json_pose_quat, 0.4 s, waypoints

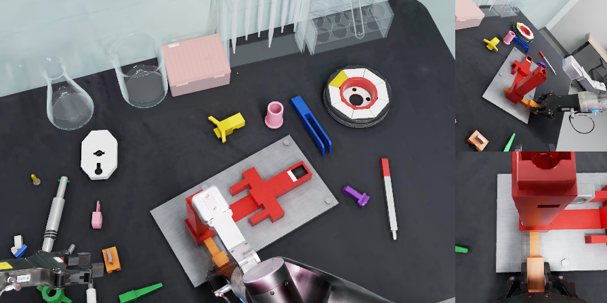R 392 22 31, 47 16 -87, 31 -95 -1, 22. L 400 223 162, 7 -85 -53, -64 -44 63, 38. Camera 93 86 1089, 42 -10 -90, -23 -97 0
{"right": {"position": [0.392, 0.022, 0.031], "rotation": [0.045, -0.955, -0.149, -0.252], "gripper": 0.022}, "left": {"position": [0.400, 0.223, 0.162], "rotation": [0.446, 0.827, -0.283, 0.195], "gripper": 0.038}}

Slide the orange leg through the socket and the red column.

{"right": {"position": [0.400, 0.025, 0.031], "rotation": [0.046, -0.955, -0.150, -0.251], "gripper": 0.000}, "left": {"position": [0.399, 0.223, 0.162], "rotation": [0.445, 0.827, -0.282, 0.195]}}
